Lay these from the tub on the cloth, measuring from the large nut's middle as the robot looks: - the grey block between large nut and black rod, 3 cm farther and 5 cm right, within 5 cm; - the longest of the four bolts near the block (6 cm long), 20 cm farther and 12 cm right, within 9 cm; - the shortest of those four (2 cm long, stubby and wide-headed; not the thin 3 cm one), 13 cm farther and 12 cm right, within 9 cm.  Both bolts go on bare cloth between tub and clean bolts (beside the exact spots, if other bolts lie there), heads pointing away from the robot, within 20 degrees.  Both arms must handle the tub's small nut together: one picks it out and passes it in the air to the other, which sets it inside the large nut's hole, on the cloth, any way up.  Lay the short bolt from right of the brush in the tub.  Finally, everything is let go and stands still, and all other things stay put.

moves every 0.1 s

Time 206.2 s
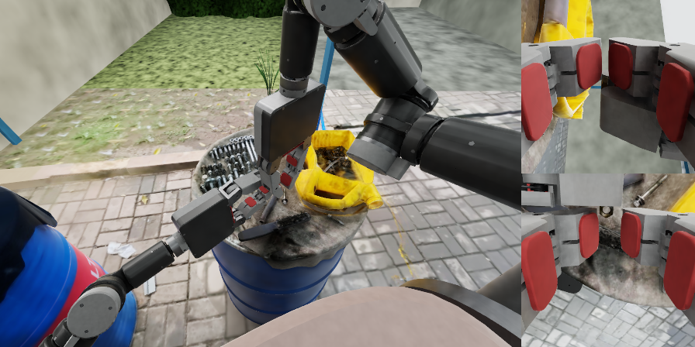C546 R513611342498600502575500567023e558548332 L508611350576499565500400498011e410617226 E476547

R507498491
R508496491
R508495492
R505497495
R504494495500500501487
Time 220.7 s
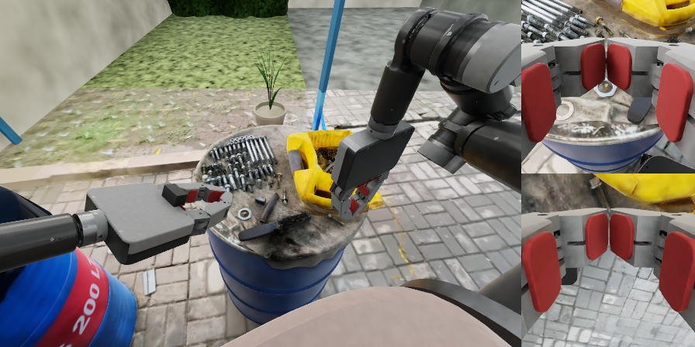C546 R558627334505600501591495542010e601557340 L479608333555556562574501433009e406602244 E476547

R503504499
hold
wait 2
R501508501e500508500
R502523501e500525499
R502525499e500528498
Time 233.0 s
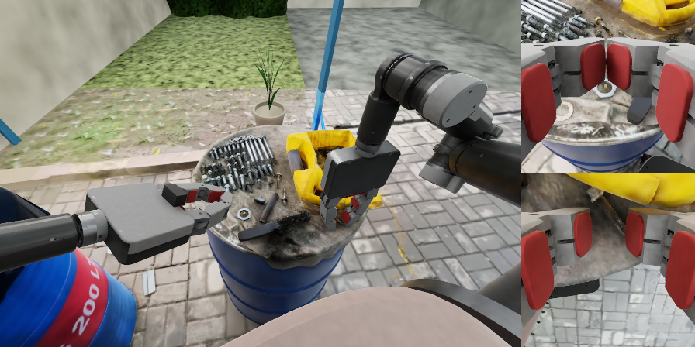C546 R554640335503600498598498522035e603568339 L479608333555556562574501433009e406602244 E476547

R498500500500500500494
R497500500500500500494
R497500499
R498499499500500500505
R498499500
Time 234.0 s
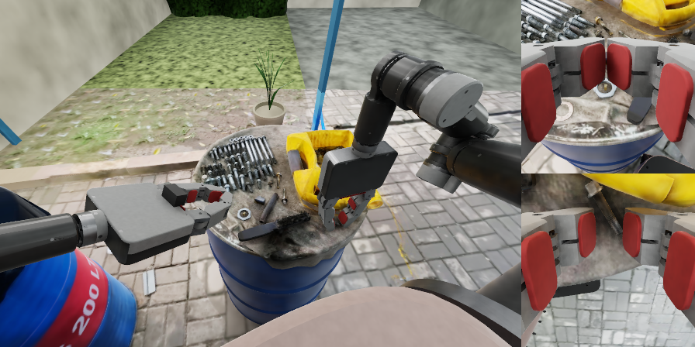C546 R553640334503600497598498522030e601568339 L479608333555556562574501433009e406602244 E476547

R499500500500500500495
hold
hold
hold
hold
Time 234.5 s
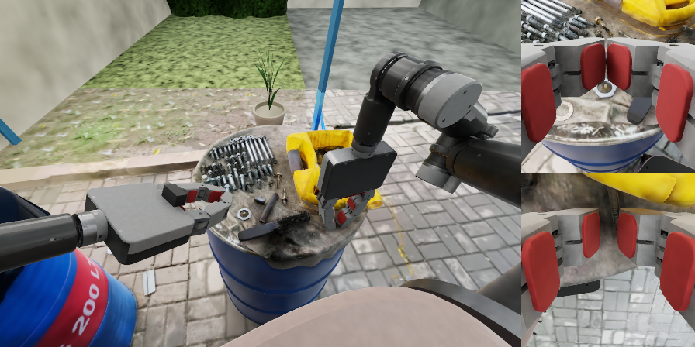C546 R553640334503600497598498522024e601568339 L479608333555556562574501433009e406602244 E476547

hold
hold
hold
hold
hold
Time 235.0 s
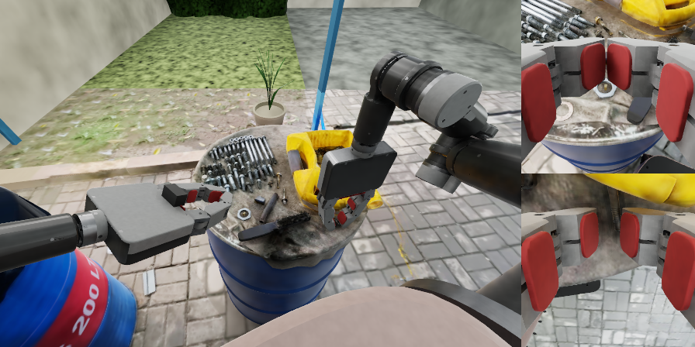C546 R553640334503600497598498522025e601568339 L479608333555556562574501433009e406602244 E476547

hold
hold
hold
hold
hold
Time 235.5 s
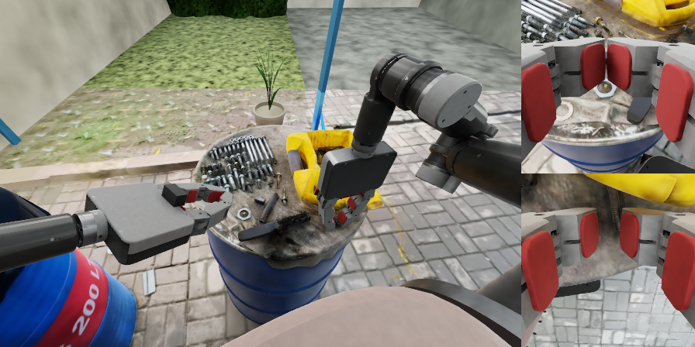C546 R553640334503600497598498522024e601568339 L479608333555556562574501433009e406602244 E476547

hold
hold
hold
hold
hold
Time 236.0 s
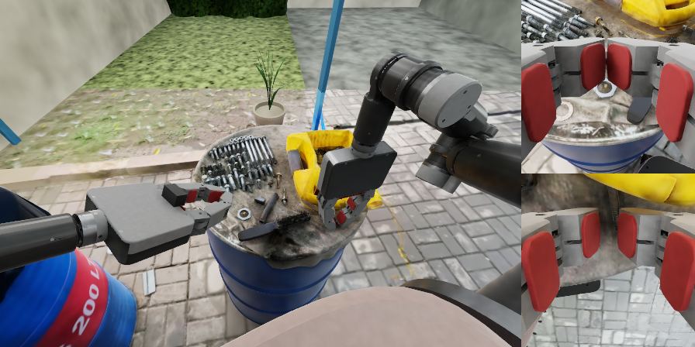C546 R553640334503600497598498522024e601568339 L479608333555556562574501433009e406602244 E476547

hold
hold
hold
hold
hold
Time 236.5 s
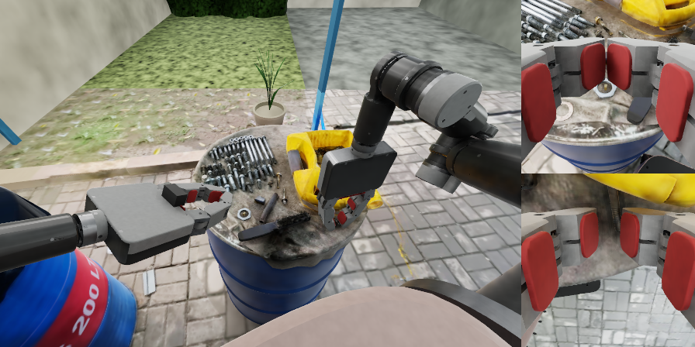C546 R553640334503600497598498522025e601568339 L479608333555556562574501433009e406602244 E476547

hold
hold
hold
hold
hold
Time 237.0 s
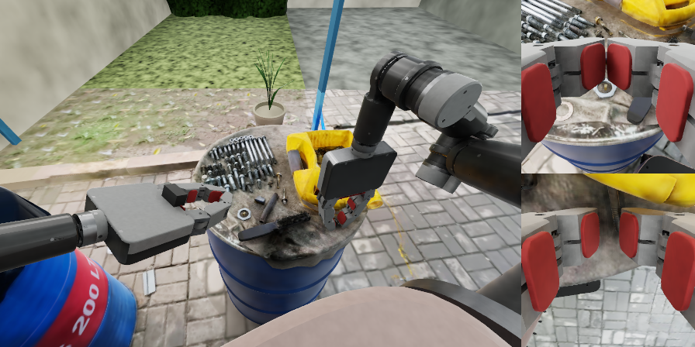C546 R553640334503600497598498522023e601568339 L479608333555556562574501433009e406602244 E476547

hold
hold
hold
hold
hold
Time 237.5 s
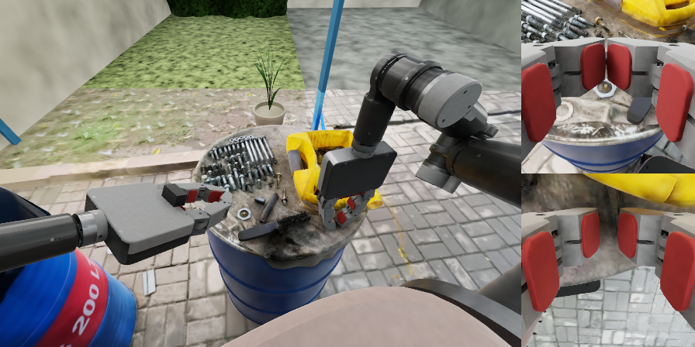C546 R553640334503600497598498522024e601568339 L479608333555556562574501433009e406602244 E476547

hold
hold
hold
hold
hold
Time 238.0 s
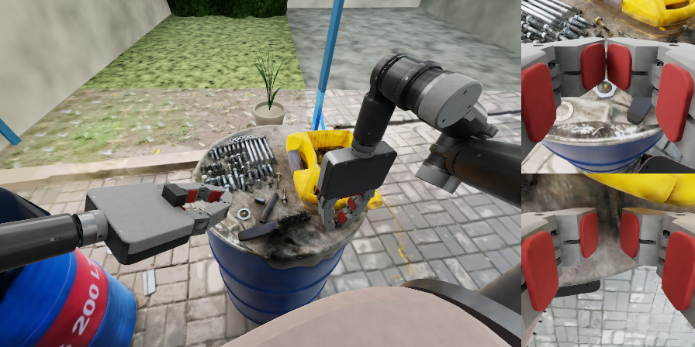C546 R553640334503600497598498522024e601568339 L479608333555556562574501433009e406602244 E476547

hold
R500501500
R501501501
hold
R502501500500500500486
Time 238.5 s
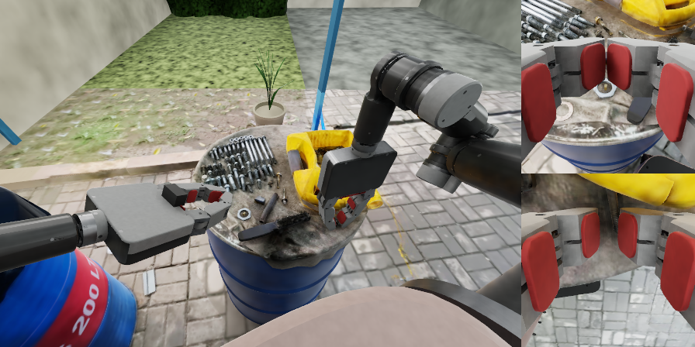C546 R553640334503600498598498522017e601568339 L479608333555556562574501433009e406602244 E476547

R502501500500500500487
hold
R500501501
hold
hold
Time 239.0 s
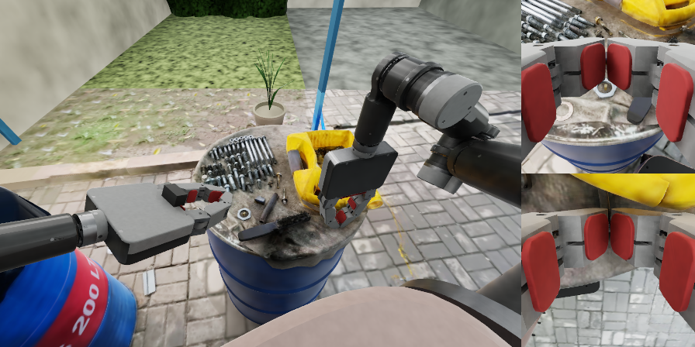C546 R553640334503600498598498522010e601568339 L479608333555556562574501433009e406602244 E476547

hold
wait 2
R499500500500500500516
R499500499500500500516
R499500499500500500508
R498500500
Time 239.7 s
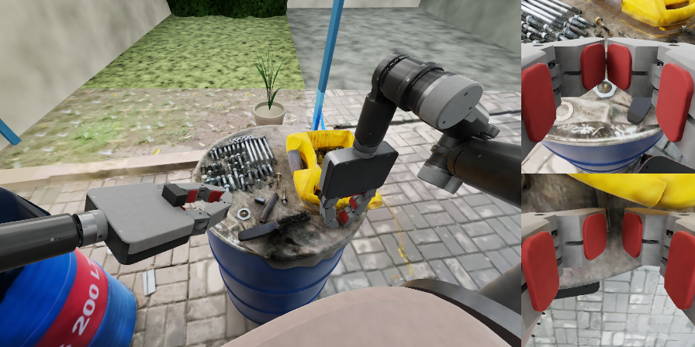C546 R554640335503600498598498521019e601568339 L479608333555556562574501433009e406602244 E476547

R498501500
R499502500
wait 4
R500499499500500500505
R500497499500500500505
R499497500500500500505
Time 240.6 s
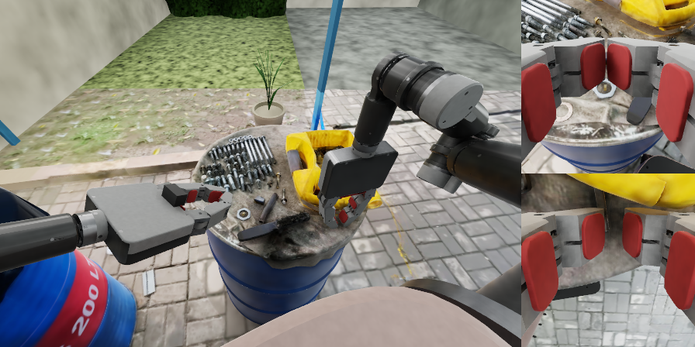C546 R553640335503600498598498521021e601568339 L479608333555556562574501433009e406602244 E476547

hold
hold
hold
hold
hold
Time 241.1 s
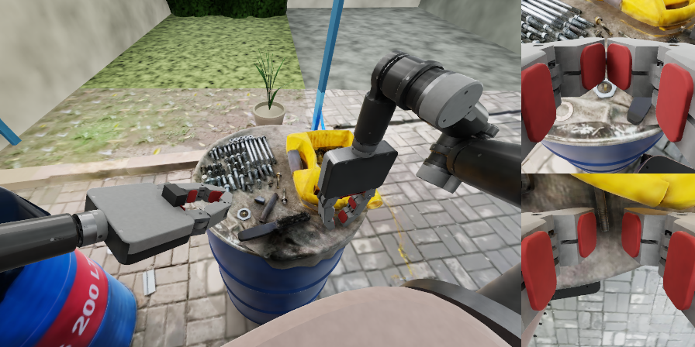C546 R553640335503600498598498521027e601568339 L479608333555556562574501433009e406602244 E476547

hold
hold
hold
hold
hold
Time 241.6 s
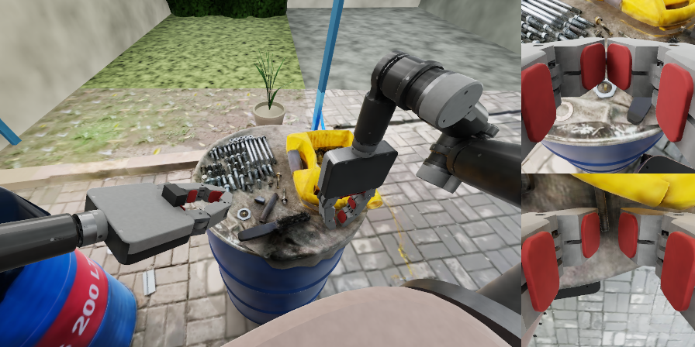C546 R553640335503600498598498521024e601568339 L479608333555556562574501433009e406602244 E476547

hold
hold
hold
hold
hold
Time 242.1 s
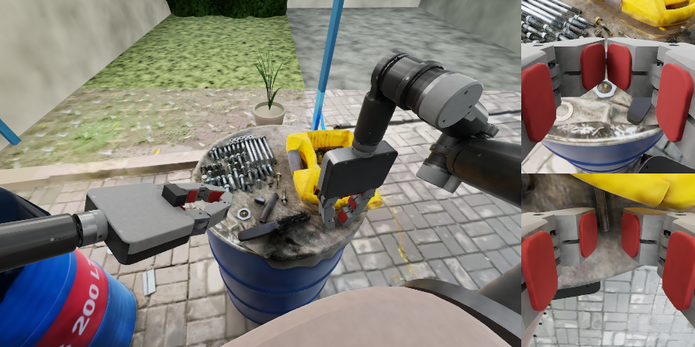C546 R553640335503600498598498521027e601568339 L479608333555556562574501433009e406602244 E476547

hold
hold
hold
hold
hold
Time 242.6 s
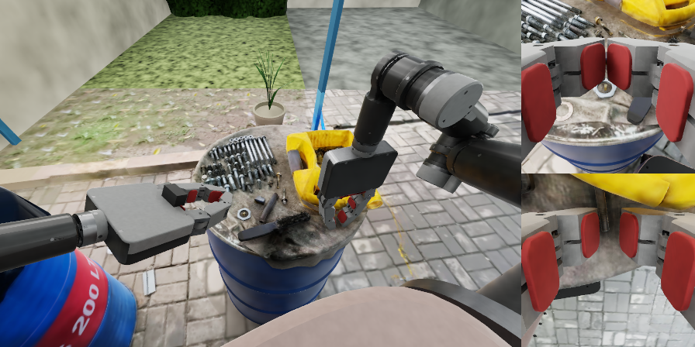C546 R553640335503600498598498521024e601568339 L479608333555556562574501433009e406602244 E476547

hold
hold
hold
hold
hold
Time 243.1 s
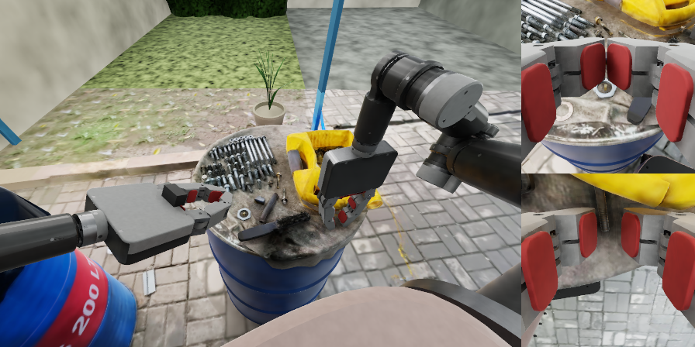C546 R553640335503600498598498521027e601568339 L479608333555556562574501433009e406602244 E476547

hold
hold
hold
hold
hold
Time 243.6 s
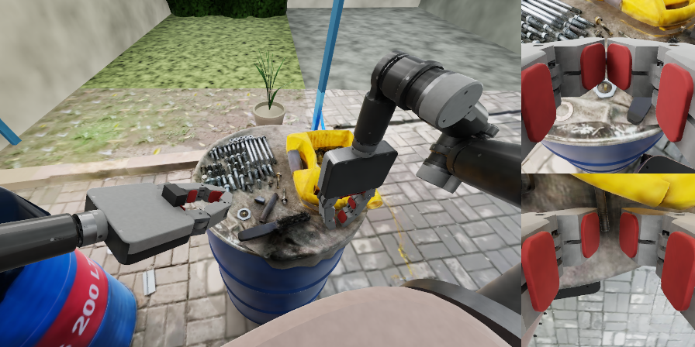C546 R553640335503600498598498521024e601568339 L479608333555556562574501433009e406602244 E476547

hold
hold
hold
hold
hold
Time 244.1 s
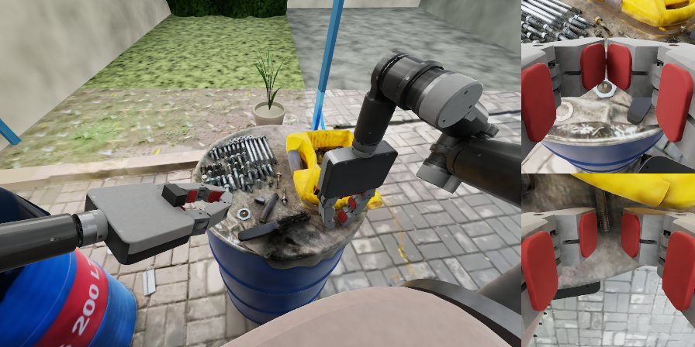C546 R553640335503600498598498521027e601568339 L479608333555556562574501433009e406602244 E476547

hold
hold
hold
hold
hold
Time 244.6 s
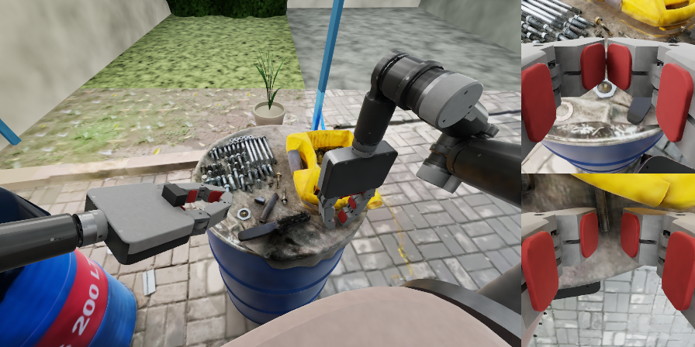C546 R553640335503600498598498521024e601568339 L479608333555556562574501433009e406602244 E476547

hold
hold
hold
hold
R499500499
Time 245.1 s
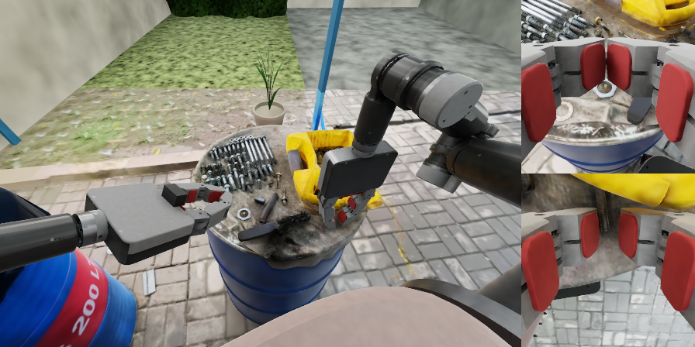C546 R553640335503600498598498521026e601568339 L479608333555556562574501433009e406602244 E476547

R498500499
R498500499
R498500499
R498500499
R498501499
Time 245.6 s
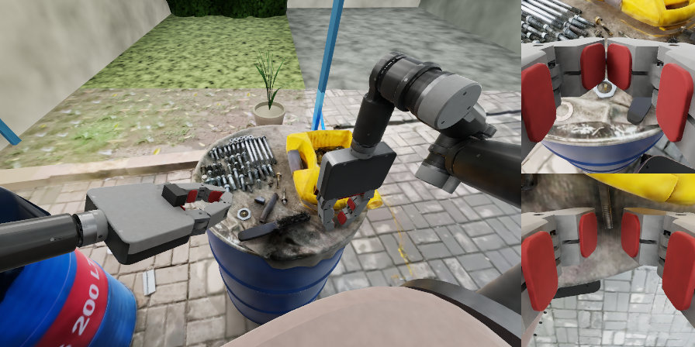C546 R552640334503600498598498521026e600568339 L479608333555556562574501433009e406602244 E476547

R499502499
R499502499
R499501500500500500505
R500501500
Re498506499
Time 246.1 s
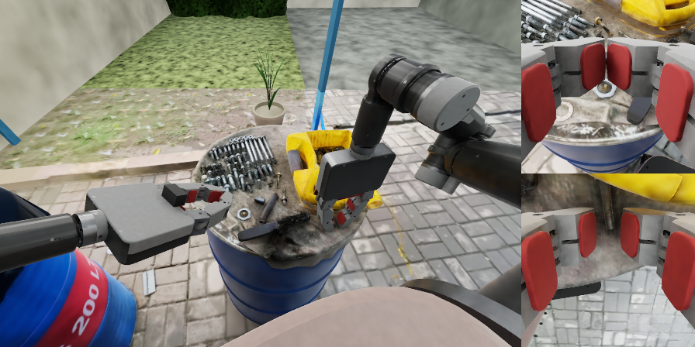C546 R552641334503600498598498521027e600568339 L479608333555556562574501433009e406602244 E476547

Re498506499
R498501499
hold
hold
R499501501
R499502501
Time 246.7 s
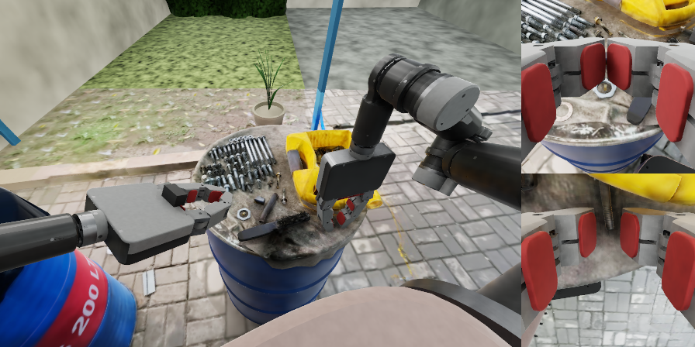C546 R552641334503600498598498521027e599569339 L479608333555556562574501433009e406602244 E476547

R500500500 B500500500
R500500500500500500500
R502496500
R500498500
hold
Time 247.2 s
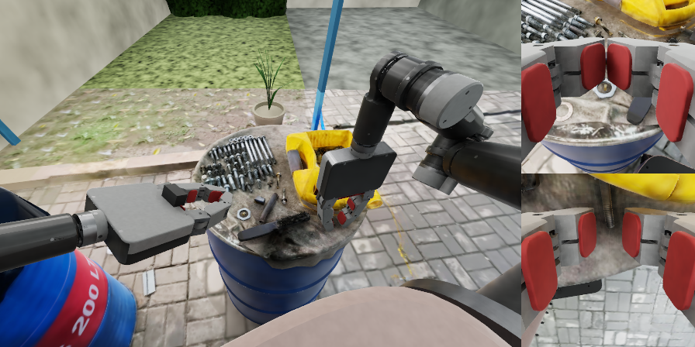C546 R552640334503600498598498521029e599569339 L479608333555556562574501433009e406602244 E476547

hold
hold
hold
hold
hold
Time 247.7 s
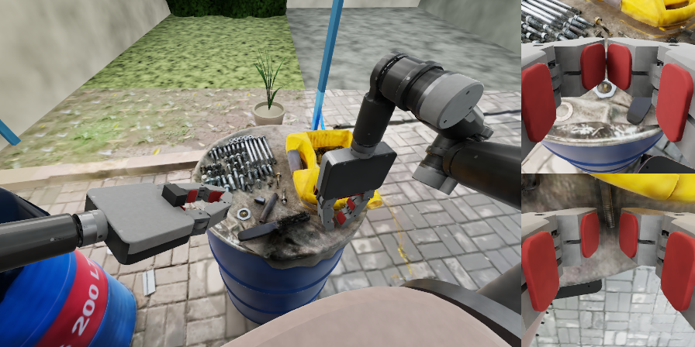C546 R552640334502600498598498521026e599569339 L479608333555556562574501433009e406602244 E476547

hold
hold
hold
hold
hold
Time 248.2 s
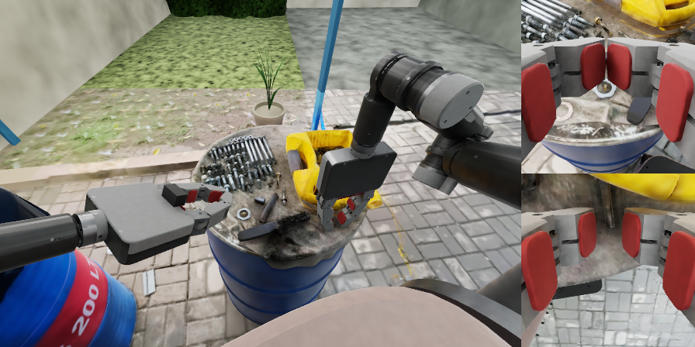C546 R552640334502600498598498521028e599569339 L479608333555556562574501433009e406602244 E476547

hold
hold
hold
hold
hold
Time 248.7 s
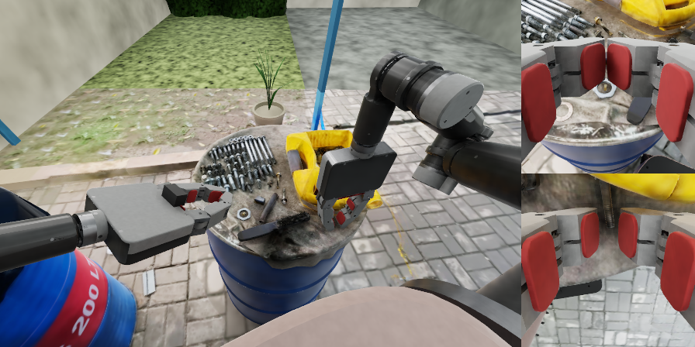C546 R552640334502600498598498521026e599569339 L479608333555556562574501433009e406602244 E476547

hold
hold
hold
hold
hold
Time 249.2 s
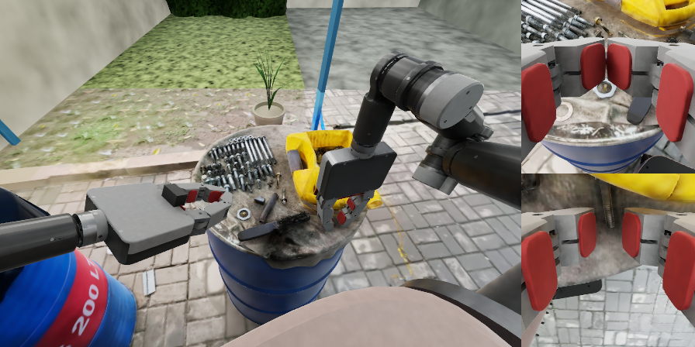C546 R552640334502600498598498521027e599569339 L479608333555556562574501433009e406602244 E476547

hold
hold
hold
hold
hold
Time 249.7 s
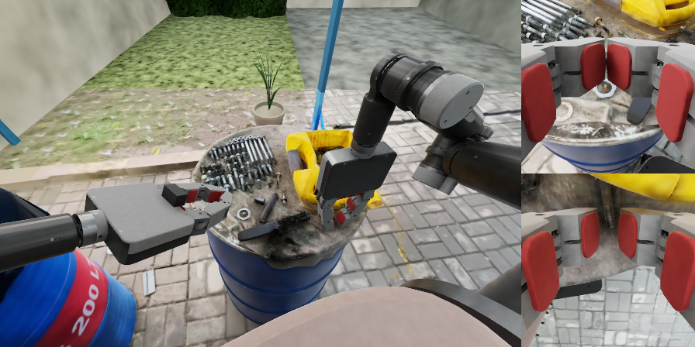C546 R552640334502600498598498521026e599569339 L479608333555556562574501433009e406602244 E476547

hold
hold
hold
hold
hold
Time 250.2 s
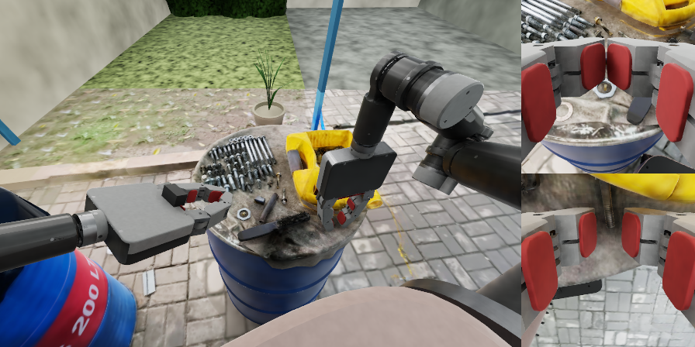C546 R552640334502600498598498521026e599569339 L479608333555556562574501433009e406602244 E476547

hold
hold
hold
hold
hold
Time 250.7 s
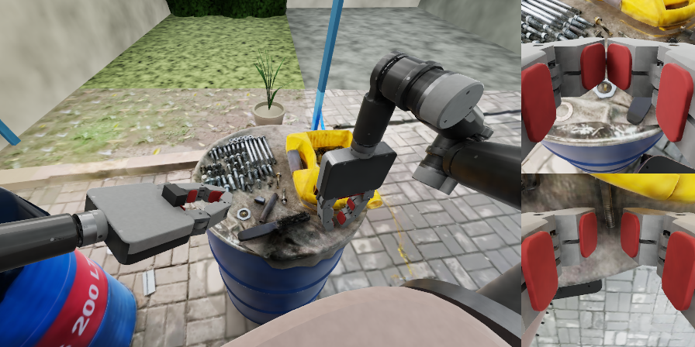C546 R552640334502600498598498521027e599569339 L479608333555556562574501433009e406602244 E476547

hold
hold
hold
R499500501
R499501502499499501500
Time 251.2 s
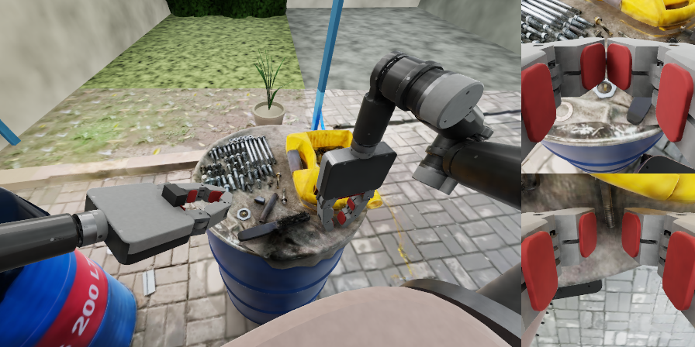C546 R552640334502600498598498521026e599569339 L479608333555556562574501433009e406602244 E476547

R499502501
R499502501498500501500
R499501501
hold
hold
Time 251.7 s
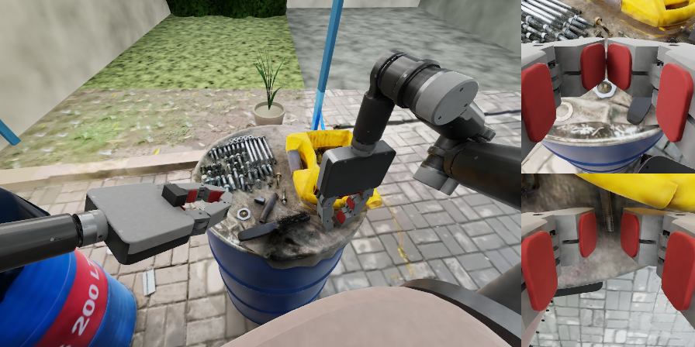C546 R552640334501600496598499522028e600569339 L479608333555556562574501433009e406602244 E476547

hold
hold
hold
hold
hold
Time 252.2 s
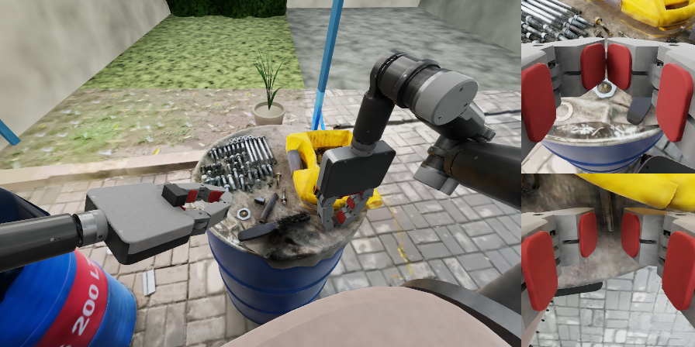C546 R552640334501600496598499522026e600569339 L479608333555556562574501433009e406602244 E476547

hold
hold
hold
hold
hold
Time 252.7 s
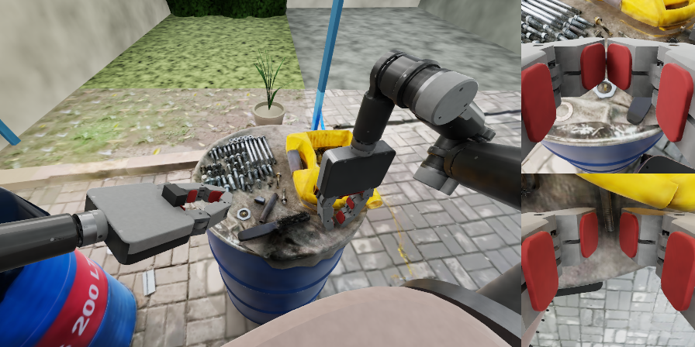C546 R552640334501600496598500522027e600569339 L479608333555556562574501433009e406602244 E476547

hold
hold
hold
hold
hold
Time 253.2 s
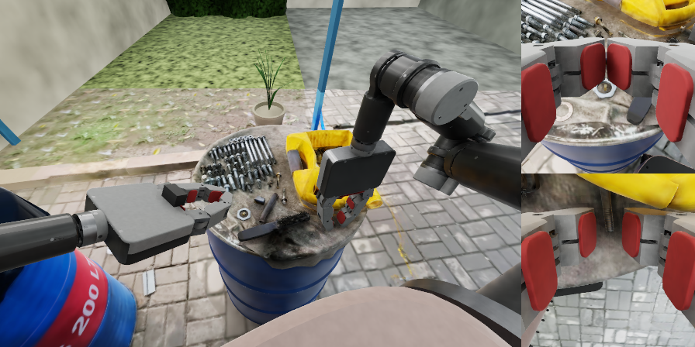C546 R552640334501600496598500522027e600569339 L479608333555556562574501433009e406602244 E476547

hold
hold
hold
hold
hold
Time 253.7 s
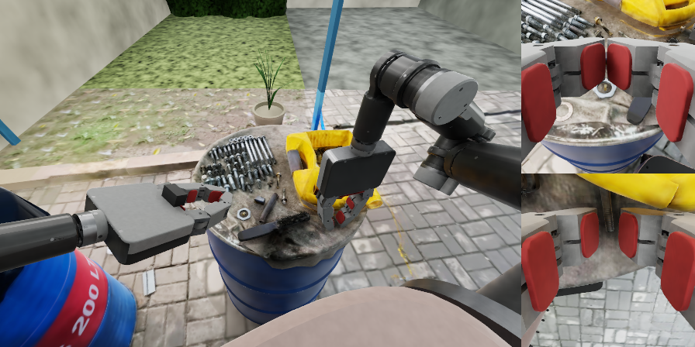C546 R552640334501600496598500522026e600569339 L479608333555556562574501433009e406602244 E476547

hold
hold
hold
hold
hold
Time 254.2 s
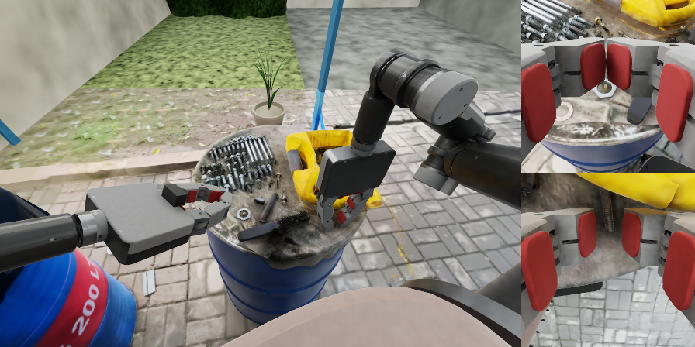C546 R552640334501600496598500522028e600569339 L479608333555556562574501433009e406602244 E476547

hold
hold
hold
hold
hold
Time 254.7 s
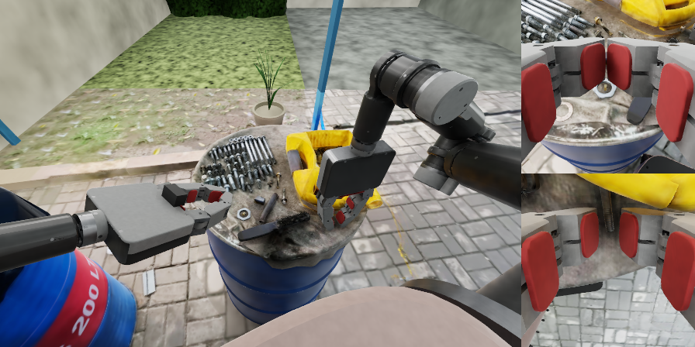C546 R552640334501600496598500522026e600569339 L479608333555556562574501433009e406602244 E476547

hold
hold
hold
hold
hold
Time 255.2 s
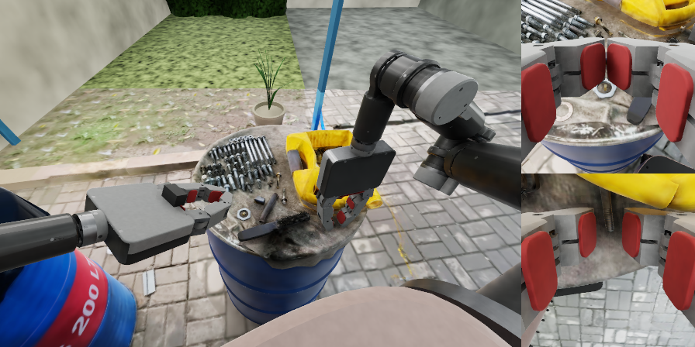C546 R552640334501600496598500522029e600569339 L479608333555556562574501433009e406602244 E476547

hold
hold
hold
hold
hold
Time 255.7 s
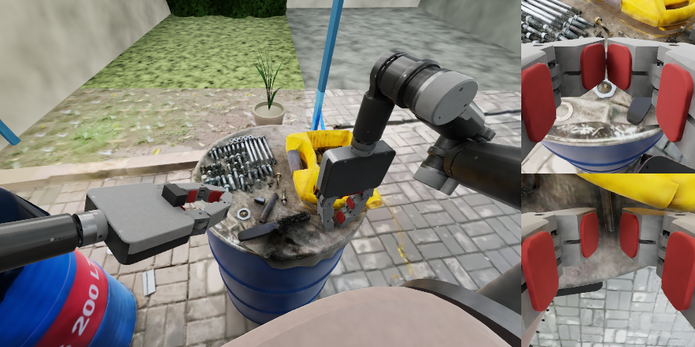C546 R552640334501600496598500522026e600569339 L479608333555556562574501433009e406602244 E476547

hold
hold
hold
hold
hold
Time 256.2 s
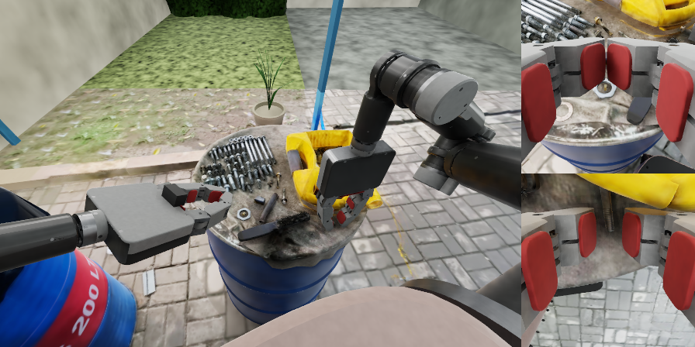C546 R552640334501600496598500522029e600569339 L479608333555556562574501433009e406602244 E476547

hold
hold
hold
hold
hold
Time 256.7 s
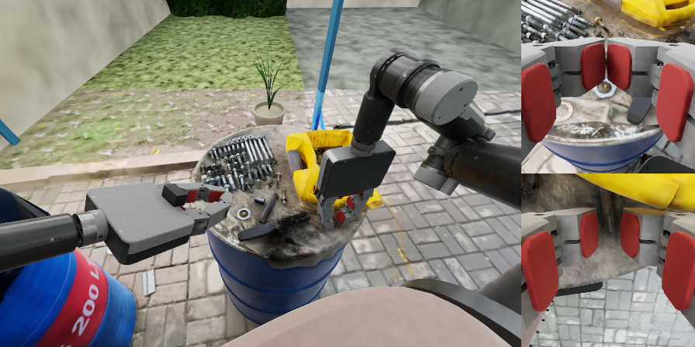C546 R552640334501600496598500522025e600569339 L479608333555556562574501433009e406602244 E476547

hold
hold
hold
hold
R500501500
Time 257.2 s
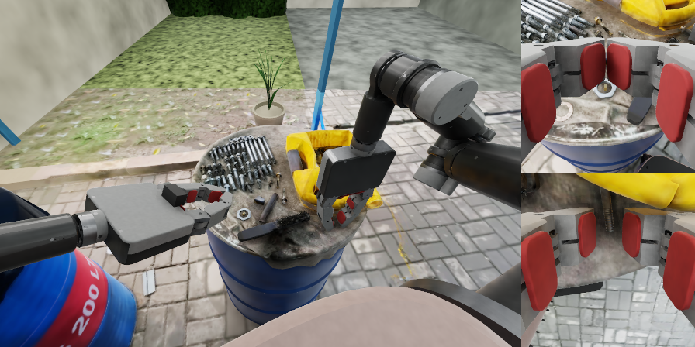C546 R552640334501600496598500522029e600569339 L479608333555556562574501433009e406602244 E476547

R500502500500499500492
R500501500500499500493
R500501500
hold
R500501500500500500496
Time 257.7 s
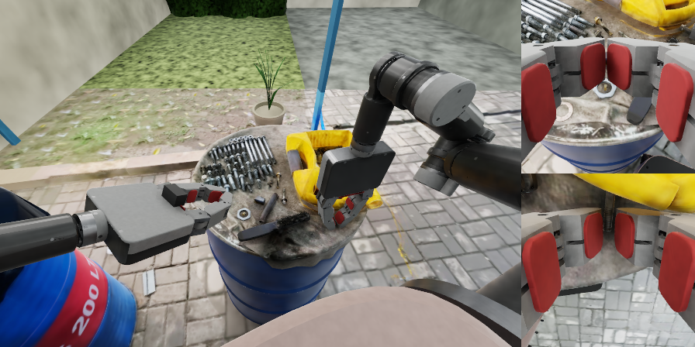C546 R552641335501600496598499522016e601570338 L479608333555556562574501433009e406602244 E476547

hold
R499501500500500500496
hold
R500500500500500500507
R500500500500500500510
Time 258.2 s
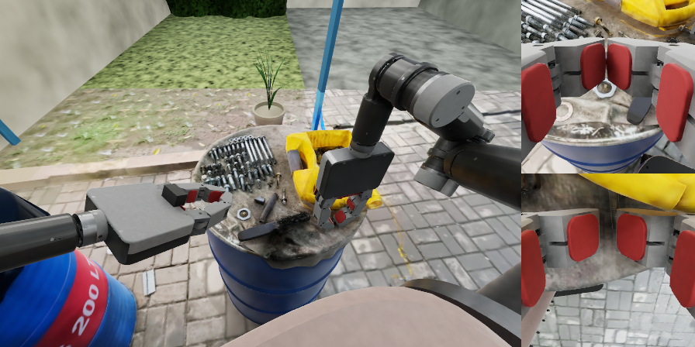C546 R552641334501600496598500522010e601570338 L479608333555556562574501433009e406602244 E476547

hold
hold
hold
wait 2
R500500500500500500511
R501499500500500500511
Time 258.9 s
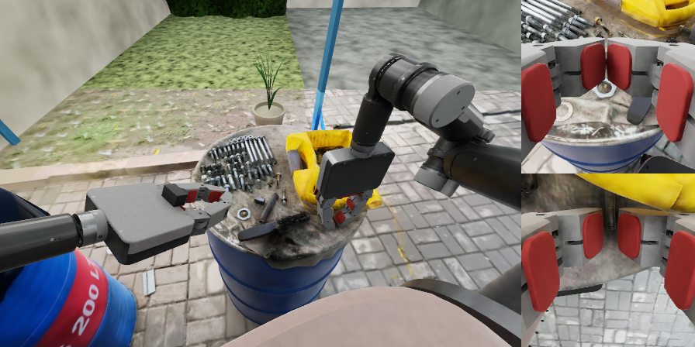C546 R552641334501600496598500522019e601570338 L479608333555556562574501433009e406602244 E476547

hold
hold
R500501501
hold
hold
R500500500
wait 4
R500501500500500500496
hold
R500500500500500500496
